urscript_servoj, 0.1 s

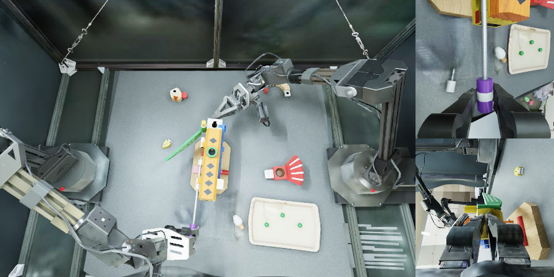R joints -46 35 10 90 81 133, 166 10 124, -64 76 -12, 10 -7 -99, 0. L joints -38 4 24 39 44 30, -177 73 136, 11 -57 -81, -9 -82 56, 16. Camera -146 29 828, 32 1 -95, 1 -100 0
servoj([-0.7945, 0.6157, 0.1772, 1.5650, 1.4157, 2.3268]) # right
rq_move(255) # right
servoj([-0.6608, 0.0639, 0.4158, 0.6828, 0.7701, 0.5321]) # left
rq_move(189) # left

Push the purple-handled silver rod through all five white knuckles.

servoj([-0.6252, 0.0424, 0.4427, 0.6847, 0.7512, 0.5554]) # left
rq_move(255) # left
